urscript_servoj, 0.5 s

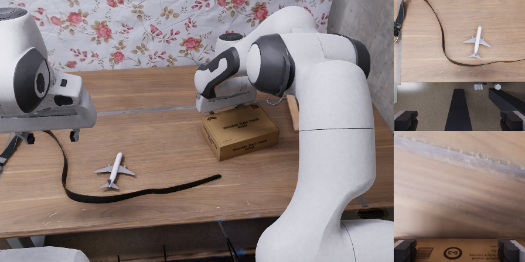R joints -4 46 10 -94 -11 138 40, 680 -197 48, -1 0 -100, 27 -96 0, 77. L joints -1 -39 0 -158 0 120 45, 334 243 314, 2 0 -100, -2 -100 0, 78. Camera -263 -1 875, 72 -8 -69, -10 -99 0
servoj([-0.0770, 0.8111, 0.1671, -1.6347, -0.1864, 2.4165, 0.6995]) # right
rq_move(3) # right
servoj([-0.0193, -0.6853, -0.0052, -2.7558, -0.0060, 2.0960, 0.7850]) # left
rq_move(0) # left

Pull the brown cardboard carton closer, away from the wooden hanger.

servoj([-0.0889, 0.7850, 0.1758, -1.6864, -0.1910, 2.4497, 0.6714]) # right
rq_move(0) # right
